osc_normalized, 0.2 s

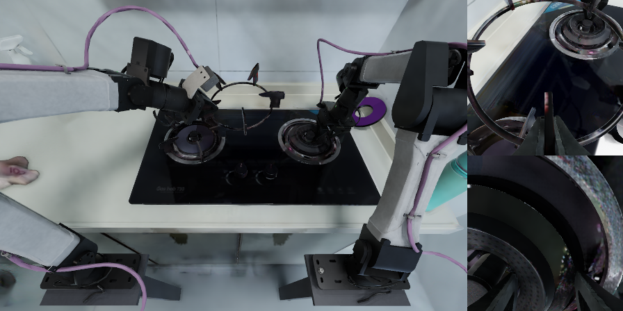R 417 -333 23, 2 11 -99, 5 -99 -11, 44. L 370 41 182, 40 -73 -55, -89 -45 -5, 5. Camera -63 -15 544, 60 0 -80, 0 -100 0

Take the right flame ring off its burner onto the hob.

[0.009, 0.003, 0.025, 0.002, -0.002, 0.001, 1.00, 0.000, 0.000, 0.000, 0.000, 0.000, 0.000, 1.00]
